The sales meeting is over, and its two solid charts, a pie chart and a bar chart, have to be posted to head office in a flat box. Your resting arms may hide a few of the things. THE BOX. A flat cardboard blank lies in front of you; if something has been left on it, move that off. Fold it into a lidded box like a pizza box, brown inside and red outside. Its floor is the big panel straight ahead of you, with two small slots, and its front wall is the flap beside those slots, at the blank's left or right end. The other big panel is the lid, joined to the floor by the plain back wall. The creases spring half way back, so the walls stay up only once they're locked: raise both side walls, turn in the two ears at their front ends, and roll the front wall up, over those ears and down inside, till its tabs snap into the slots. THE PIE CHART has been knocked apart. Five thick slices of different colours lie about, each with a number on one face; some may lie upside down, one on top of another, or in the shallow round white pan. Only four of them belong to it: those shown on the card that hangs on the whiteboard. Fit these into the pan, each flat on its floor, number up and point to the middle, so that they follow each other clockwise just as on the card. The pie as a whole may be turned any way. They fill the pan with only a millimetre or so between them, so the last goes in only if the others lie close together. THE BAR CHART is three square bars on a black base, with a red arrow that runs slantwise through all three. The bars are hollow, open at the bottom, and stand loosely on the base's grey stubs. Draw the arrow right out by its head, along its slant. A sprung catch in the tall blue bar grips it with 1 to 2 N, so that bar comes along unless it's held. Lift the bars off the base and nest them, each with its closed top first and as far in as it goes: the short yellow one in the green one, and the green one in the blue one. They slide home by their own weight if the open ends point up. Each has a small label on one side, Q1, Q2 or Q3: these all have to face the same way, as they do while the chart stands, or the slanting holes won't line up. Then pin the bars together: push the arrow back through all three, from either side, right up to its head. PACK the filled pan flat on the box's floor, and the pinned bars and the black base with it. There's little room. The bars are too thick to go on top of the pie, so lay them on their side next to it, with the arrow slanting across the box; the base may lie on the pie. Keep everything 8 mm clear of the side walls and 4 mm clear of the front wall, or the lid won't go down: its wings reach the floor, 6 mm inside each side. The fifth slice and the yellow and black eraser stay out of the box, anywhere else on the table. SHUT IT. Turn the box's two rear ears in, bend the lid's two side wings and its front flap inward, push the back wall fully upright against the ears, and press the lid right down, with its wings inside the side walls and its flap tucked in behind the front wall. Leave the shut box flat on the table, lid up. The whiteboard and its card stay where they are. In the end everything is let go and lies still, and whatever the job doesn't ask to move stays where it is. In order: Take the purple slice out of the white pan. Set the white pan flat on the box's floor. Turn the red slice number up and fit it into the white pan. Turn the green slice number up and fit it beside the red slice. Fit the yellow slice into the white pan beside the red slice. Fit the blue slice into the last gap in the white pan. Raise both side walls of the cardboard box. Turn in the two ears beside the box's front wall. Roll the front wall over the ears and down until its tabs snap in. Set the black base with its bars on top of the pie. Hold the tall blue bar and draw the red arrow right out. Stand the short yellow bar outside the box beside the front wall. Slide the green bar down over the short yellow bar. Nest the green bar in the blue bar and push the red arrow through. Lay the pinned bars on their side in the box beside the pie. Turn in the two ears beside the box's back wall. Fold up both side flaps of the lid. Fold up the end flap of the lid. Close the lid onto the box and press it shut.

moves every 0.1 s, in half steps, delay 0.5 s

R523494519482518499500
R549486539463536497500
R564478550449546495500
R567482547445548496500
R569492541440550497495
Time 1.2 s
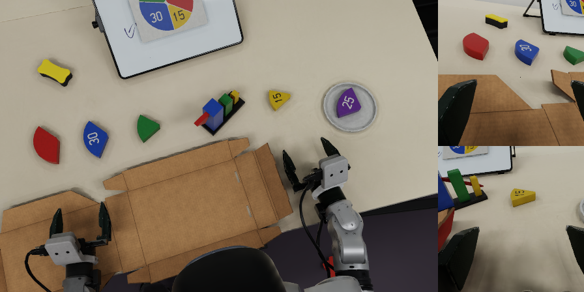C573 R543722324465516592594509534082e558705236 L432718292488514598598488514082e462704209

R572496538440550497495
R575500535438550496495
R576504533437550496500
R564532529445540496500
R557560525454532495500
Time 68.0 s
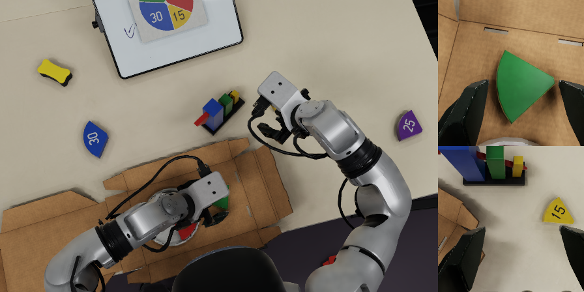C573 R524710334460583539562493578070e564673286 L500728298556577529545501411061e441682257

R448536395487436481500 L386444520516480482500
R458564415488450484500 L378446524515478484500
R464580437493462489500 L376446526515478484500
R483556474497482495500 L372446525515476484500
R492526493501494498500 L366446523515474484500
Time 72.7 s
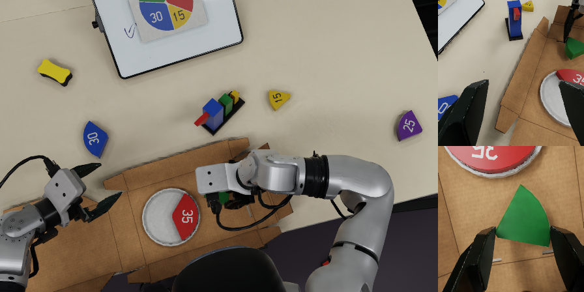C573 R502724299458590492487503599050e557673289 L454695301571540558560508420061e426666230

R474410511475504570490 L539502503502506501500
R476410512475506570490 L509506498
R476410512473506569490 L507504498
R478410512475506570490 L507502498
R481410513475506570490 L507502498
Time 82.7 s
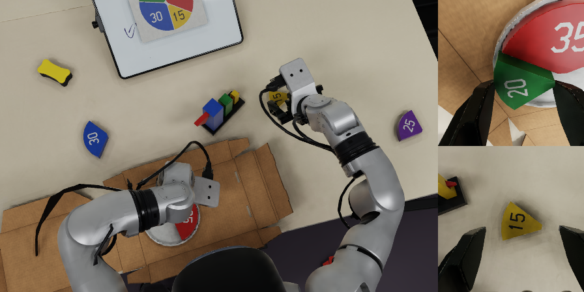C573 R534722350472577557589499546069e562675287 L475727297483599501489500401049e453663272

L504498499501500498508
L504500499
hold
hold
hold
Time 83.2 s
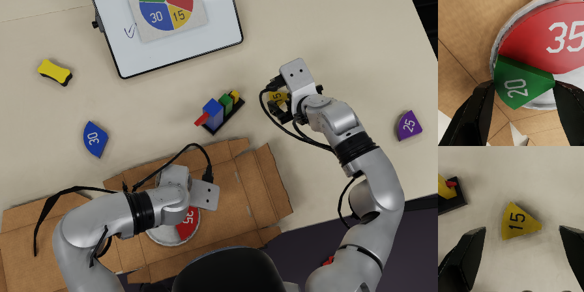C573 R534722350472577557589499546069e562675287 L475727296486599502485500401050e452663272

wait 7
R498510508500506500500 L500482500
R496518513500510500500 L500468500
R497522518500514500500 L500460500
R498516514502510501500 L500468500
R497518510502508501500 L500480500
R495516509 L498490501
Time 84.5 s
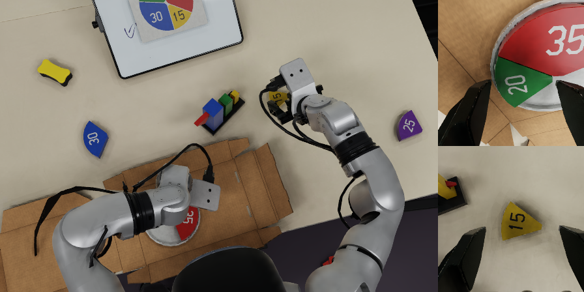C573 R534723350472577557589499545069e561676287 L476727296487599502485501401056e452663272

R496520505500504500500 L498494501
R499516504 L498496501
R496516501 L498496501
R496518499 L497496503
R494518498 L499496504
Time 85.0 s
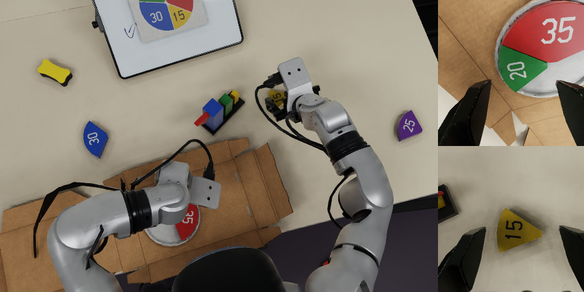C573 R534726353476577559592500538069e558677288 L476721296487599503484501401056e451660272

R497516497499498498468
R497512497499498498468
R495508496499498498481
R495506496498498499492
R493506496498498499492
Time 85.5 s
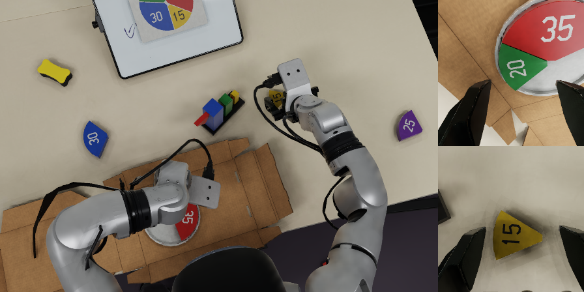C573 R534729354477577560593500536069e556679288 L476721296487599503484501401056e451659271

R493506496498498499492
R495506494
R495506494
R497506495
R497506495
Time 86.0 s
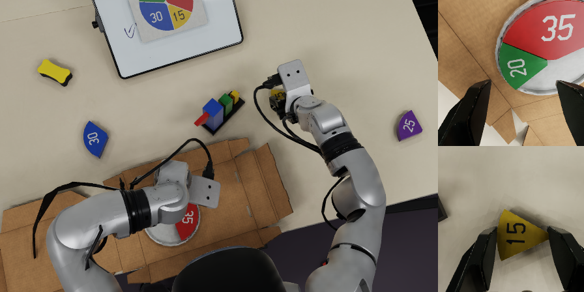C573 R534730354478577560594500535046e556679288 L476721297487599503485501401056e451659271

R497506495
R499506496
R499506496
R499504496
R499504496
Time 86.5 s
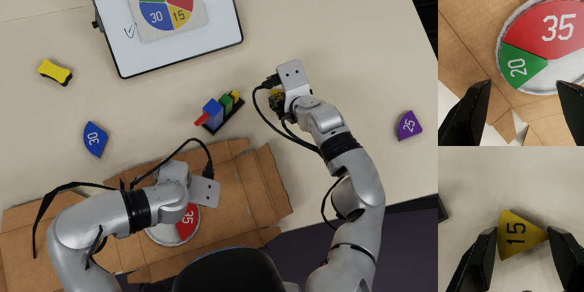C573 R534730354478577560593499536046e556679288 L476721297487599503485501401056e451659271

R499504496
R501504498
R501504498
R501504498
R501504498
R501504498
R501504498
R493476488498496499490 L480490517510478488500
R485448479498492499490 L461480534520456475500
R455430449499476502490 L447476545527442466500
R433412438507464504490 L451476546529440465500
R413416420508454507490 L452480550531440465504
R407422412508452507490 L449484552531438465500
R408438408507452506490 L446488555534438464508
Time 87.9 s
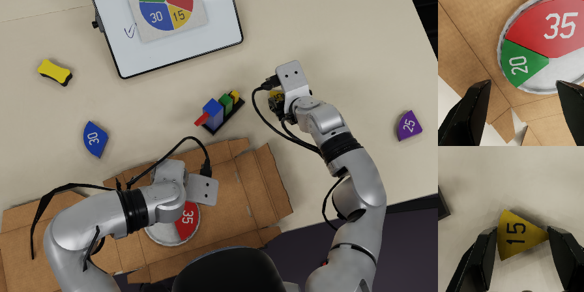C573 R533729352477578558592499538046e557679288 L474720298491599505492504400056e449660270

R409450406507450506490 L444490554534436464506
R409464404507450506490 L442488556533436466508
R408474402507450506490 L442486556533436466505
R409480400505450506490 L440490555533436466508
R409482400505450504490 L440496553534436464506
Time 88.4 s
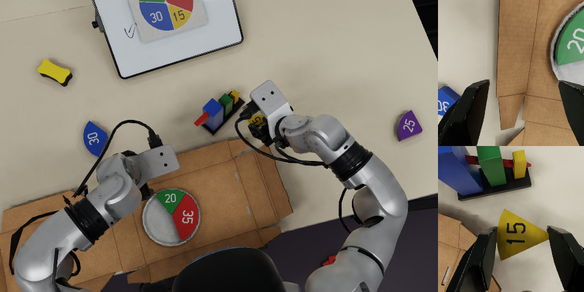C573 R518718334461580547577500564046e563677285 L462717308509596525541520411061e438666261

R411488401505450504490 L438504555534436464500
R413496399505450504490 L434512554533436466500
R414506402503452503490 L432522553533436466500
R414512404503452503490 L431528550533436466500
R434532433506464502490 L451518531521458479500
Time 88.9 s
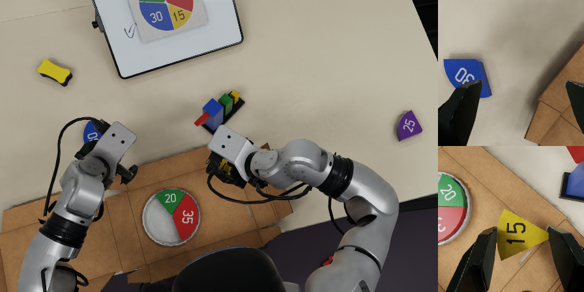C573 R498715310444578527545501589046e559680286 L449717319513584552582520447073e436676255

R452546459508476502490 L471504512511480493500
R473532492508492502490 L489498501
R484508506505500504490
R492494514505504506490
R492490514503504505490
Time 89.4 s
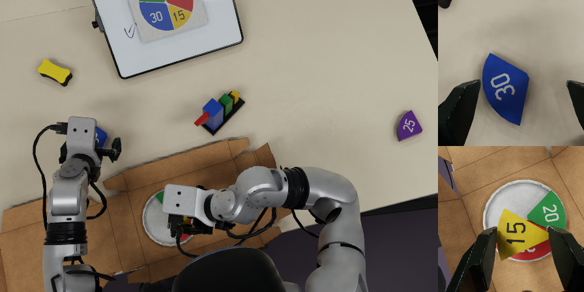C573 R479717285437577501505503600046e546684289 L436722329503568573600502494075e441686254

R492490512502504507490
R492488512503504505490
R492490512503504505490
R495492509
R496494505
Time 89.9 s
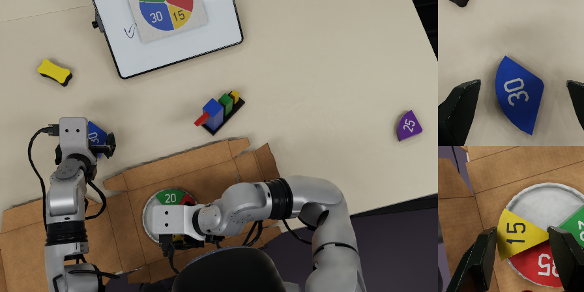C573 R475723280438578497496501600046e541687287 L434723330500566575600500500075e442687254

R497496503
hold
hold
hold
R497504497500506500490
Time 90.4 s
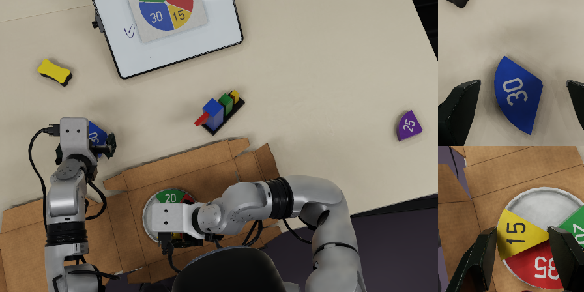C573 R474722281436577498497501600046e541687287 L434723330500565576600501499075e442687254

R493508496500510500490
R496514493498508499490
R500518494
R502516494
R502518499
R503520497
R501518496
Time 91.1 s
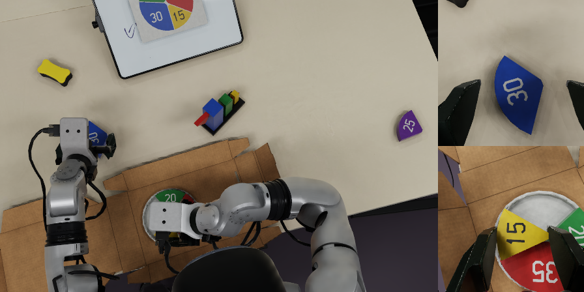C573 R473722282435576502502499600046e541688287 L434723330500565576600501499075e442687254

R503512497
R503508497
R503506497
R504506495
R504506495
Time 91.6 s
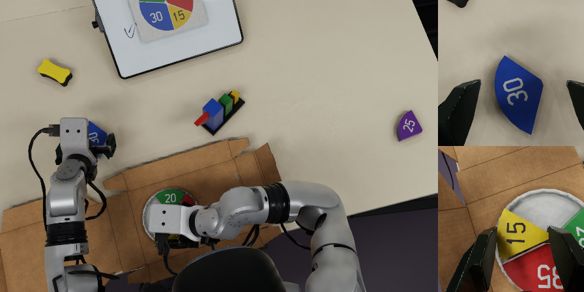C573 R473725281435576502503500600046e541689286 L434723330500565576600501499075e442687254

R503504497
hold
hold
hold
R504500501500502500490
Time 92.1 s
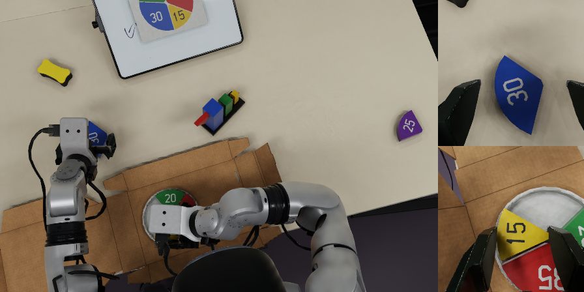C573 R473726281435576502503500600046e541690286 L434723330500565576600501499075e442687254

R506502502
R504500501
hold
R500498500499502502514
R500498500499502502509
hold
R498496501
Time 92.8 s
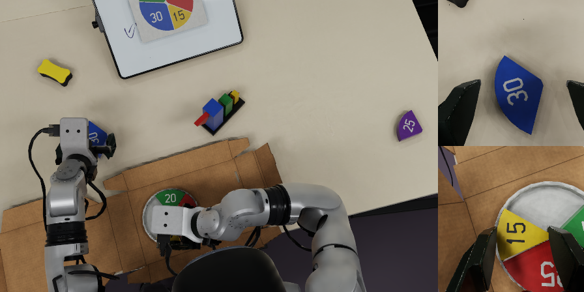C573 R474727281436577502503501600046e541690285 L434723330500565576600501499075e442687254

hold
hold
hold
hold
hold
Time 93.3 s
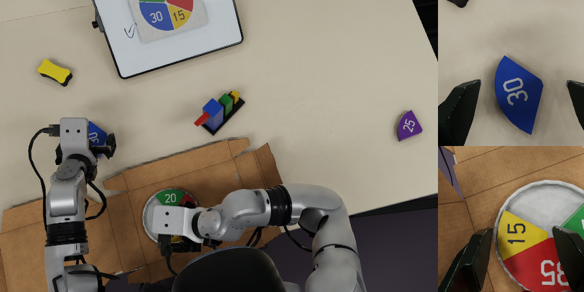C573 R474727281436577502504501600055e542690285 L434723330500565576600501499075e442687254

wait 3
R500486500 L498510506
R500474500 L497518510
R502470499 L495522511
R500474494 L498514514
R501480496 L499510512
R501486496 L499508510
R501494496 L500508506
L501510504
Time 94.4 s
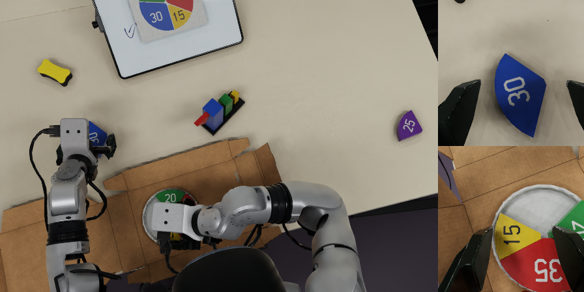C573 R474724282436576504505500600055e541690286 L434725331500566575600500500075e442687254

Re502488507 L503512505
Re502488509 L503512503
R499500496 L503506503500500500466
R501504496 L503500505500500500466
L503500503500500500480
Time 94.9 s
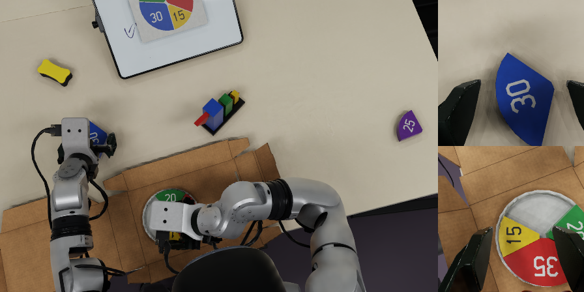C573 R474720282436576503505500600055e540688287 L433728332500566576600500500075e444687256

L503500503500502500491
L503498503500502500491
L501500502499502502491
L502500501
hold
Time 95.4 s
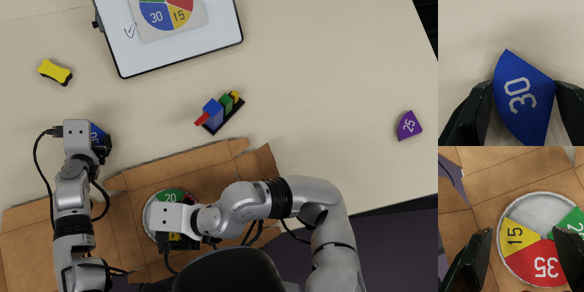C573 R474720281435576503505500600055e541687287 L433730332500565576600500500051e445687257

hold
hold
R541488529501506504500 L509470492
R583476558503514509500 L515440486500502500490
R607464575506516514500 L540418456501508496490
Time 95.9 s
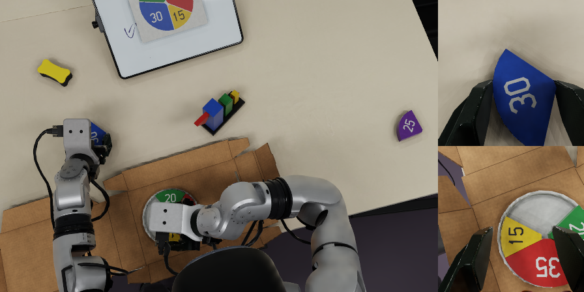C573 R474720281435576502504501600055e542687287 L433730333500565576600500500051e444687257

R599456569504514520500 L560414432501510496490
R596454570506514521500 L581432409503516497490
R597452575508514521500 L587446403505516497490
R598450579510512522500 L583466395504516499490
R598450585510514522500 L586476394504516499490
R601450590511516520500 L584496391504516499490
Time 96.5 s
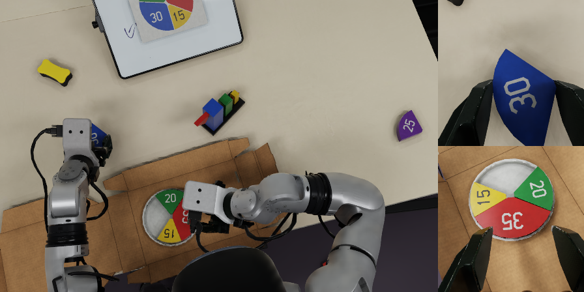C573 R490719291435575509514501599055e558682285 L436721327501567574600502497051e442688252

R604450593511516518500 L582512393504516501490
R610450595511518518500e514478475 L562536416504512501490e503508405
R616452595512520516500e506500485 L549550439504510501490e490490407
R581464566510514509500 L529538471502506499490
R539476537509508505500 L521512492504504495490
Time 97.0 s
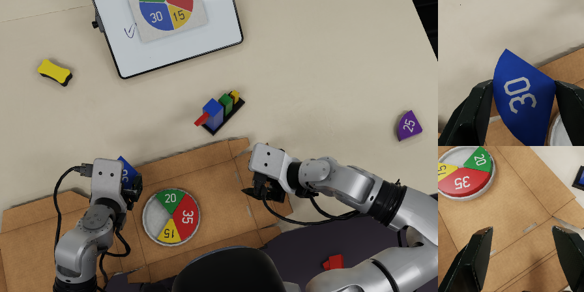C573 R515712306428567518527503596055e579668271 L456714305511566574599500485051e443697237

R511490512 L506502500
R508494509 L501504496
R508496507 L499504496
R508498507 L499504496
R505498504 L499504496
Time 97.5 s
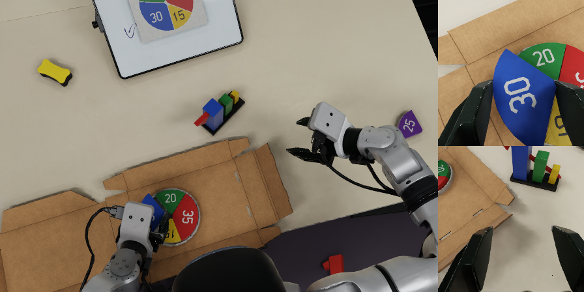C573 R535705322424558529537502593055e582663266 L467722291516566574597501478051e445699221

R503498503 L499504496
hold
hold
hold
hold
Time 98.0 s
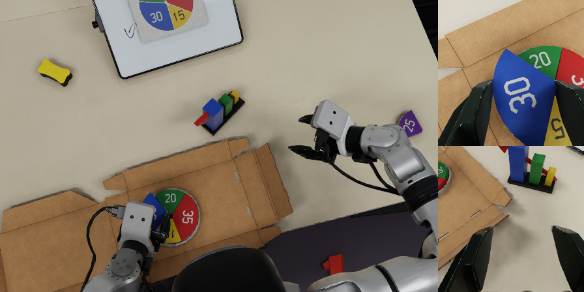C573 R535704323424557530538501593055e582663266 L467721291517565574597501477051e445699221

L500508500
L502512501
L502512501
L502512501
L500514500
L500516500
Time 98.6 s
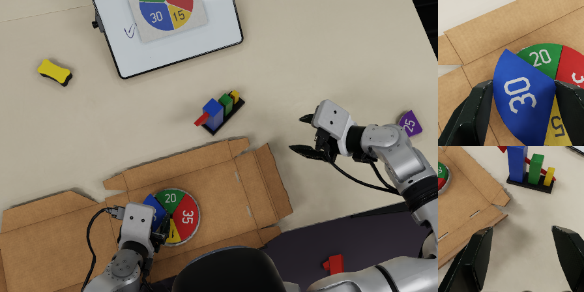C573 R536704323424557531538501593055e582663266 L467722290517565574597500477051e445699220

L502516501
L502510501
L502506501
hold
hold
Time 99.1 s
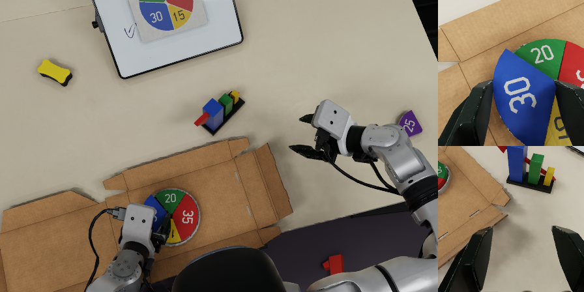C573 R536704323424557531538501593055e582663266 L467724290517565574597500478051e445699219

hold
hold
L502500499
L504500499
L504498499
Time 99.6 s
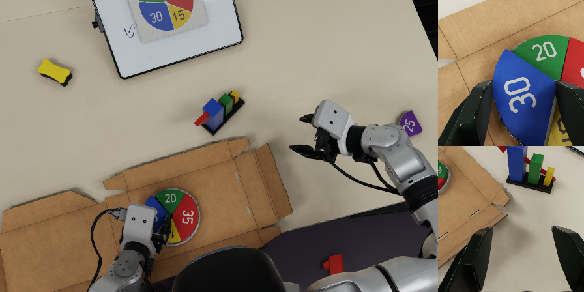C573 R536704323424557531538501593055e582663266 L467726290517565574597500478051e445699218

L507498498500498500490
L506498500
L504498499
L502498499500500500514
L502498499501500498508
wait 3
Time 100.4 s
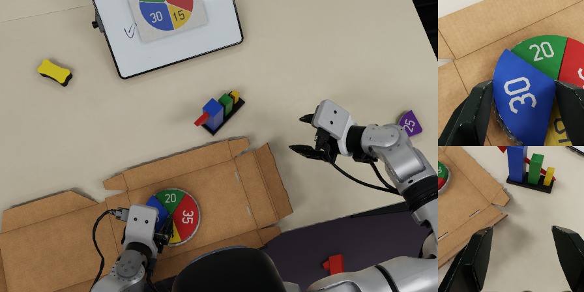C573 R536704323424557531538501592055e582663266 L468726290516566574598500478051e446700219

hold
hold
hold
hold
hold
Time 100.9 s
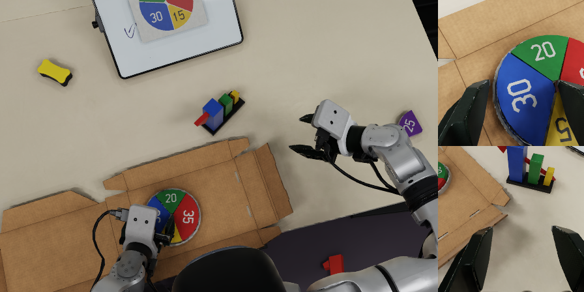C573 R536704323424557531538501592055e582663266 L468726290516565574598501479059e446700218

hold
R462516472498490487484 L499476502499504504500
R423534442493480473484 L501452504496506505500
R395550417490470464477 L494454519487524515500
R394560408487470461484 L488474526476542524500e445452601
R401568406485472460477 L479496529468550532495e428414604
R406570403486472456484 L484506527462552530495
R428586418489476461484 L487510530462552530495
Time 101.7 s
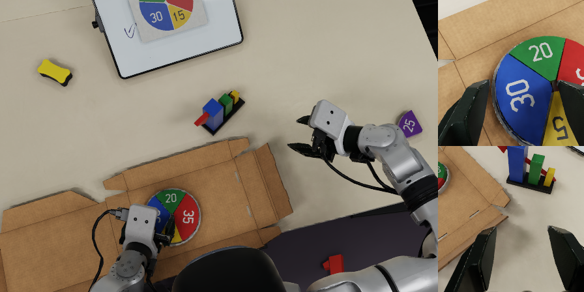C573 R532704322425560529536499593044e581664267 L468724291516566574597501478059e445698221

R448598430489480466491 L480508534465550533500
R479574458492490477500 L472508538466550536500
R494536486500496487500 L470506537466550536500
R503512497 L463504541468550538494
R495504494 L460502542470550539494
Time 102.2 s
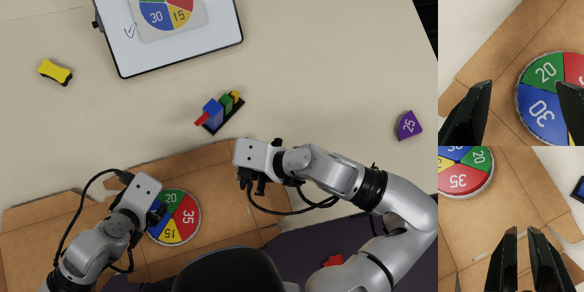C573 R507713306438577511514497599005e572673279 L467716298525579555582513444054e435686242

R493502494 L462524537478540533500
R493502494 L461546532486528527500
R495502494 L470534524495514515500
R497500497 L477508522502504509500
R497500497 L482490518505498504500
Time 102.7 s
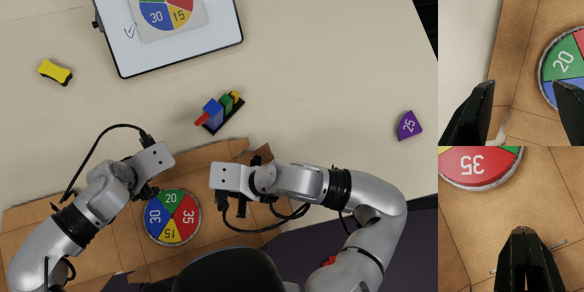C573 R503724299447585504509501600000e563679284 L466716306521595522546510412048e437665259

L489488516505498504500
L489486516508498502500
L489486516507496504500
L494488515506498502500
L497490512
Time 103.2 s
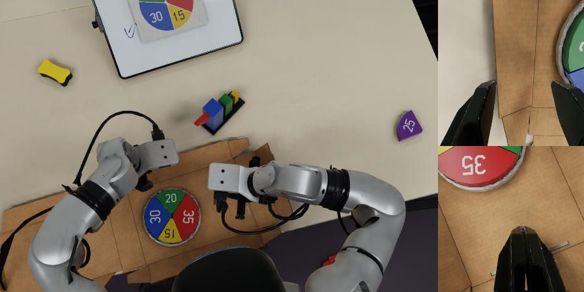C573 R502724299448585504508501600000e563679284 L463724309512599508528504404047e443664266

L500494506
L501496502
L501496502
hold
hold
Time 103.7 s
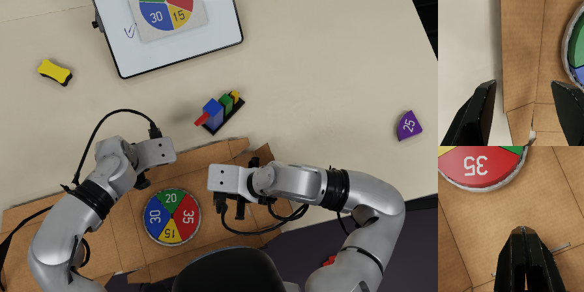C573 R502724298447585503507501600000e563680284 L461723310511599509529506404047e443664266

hold
hold
R500520500 L500510500
R498542501 L498518499
R497542503 L498526499
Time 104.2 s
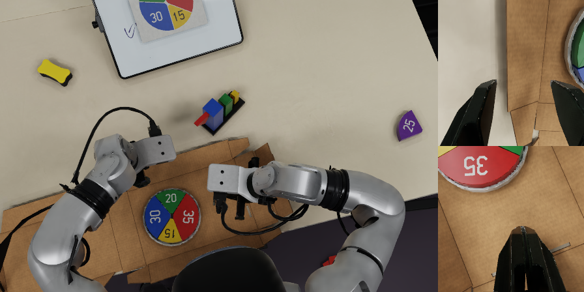C573 R502724298447585503507501600000e563680284 L462722311511599511529507405047e443664266

R499528504 L498528499
R501518502 L498528499
R502516499 L497528497
R502516499 L495530496
R502516501 L495530496498502501500
R502512501 L500520487
R505512497 L503508476
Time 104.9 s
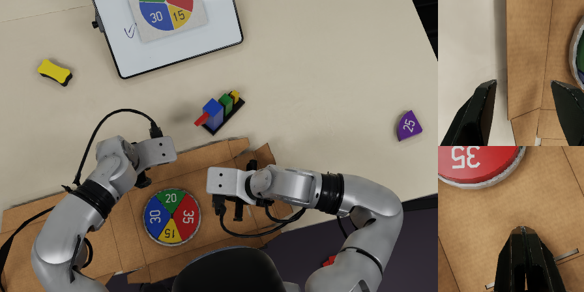C573 R501730299447585504507500600000e563682283 L462725311512599511529507404047e444665266

R506512495 L505494470
R507512496 L507488471
R507512496 L510482474494500498483
R508512494 L512478474493500496483
R509512497497504497500 L514484473489500495478
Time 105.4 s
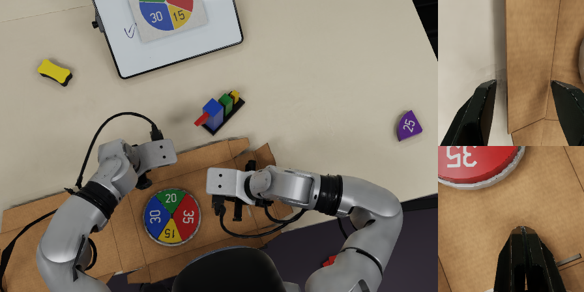C573 R501731299446584504506499600000e563683283 L461729311511599511528508404047e444668266

R507512496 L515492471487500494486
R509512497 L511500478489500495484
R510512495497502495500 L508504486491500495490
R510512495495502496500 L504504495492500498486
R510512495495502494500 L502504499492500498491
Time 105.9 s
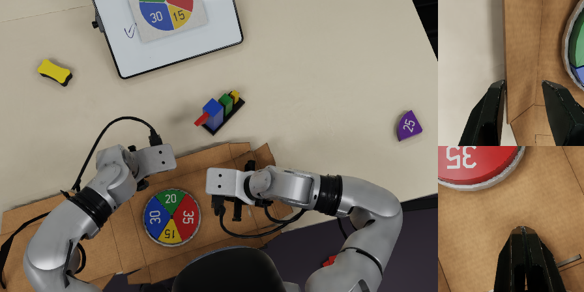C573 R501731299446584504506499600000e563683283 L461724308510599513528509405028e441665264

R510494495495502496500 L502506501
R510480495497502495500 L502506501
R508470494 L502506499
R501472496 L502506499
R502476499 L502506499
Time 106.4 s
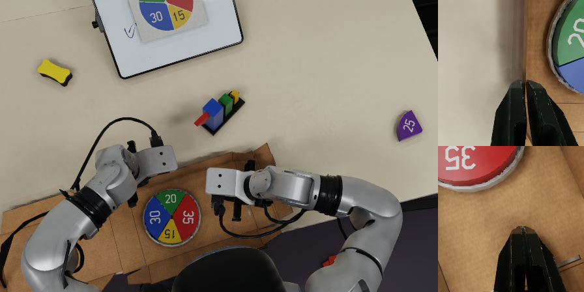C573 R500731299445584505507499600000e563683283 L462723306512599507529504404004e441664264

R502478499 L502506499
R502478501 L501506498
R502480499 L501504498
R502480499 L501504498
R501480498 L501506496
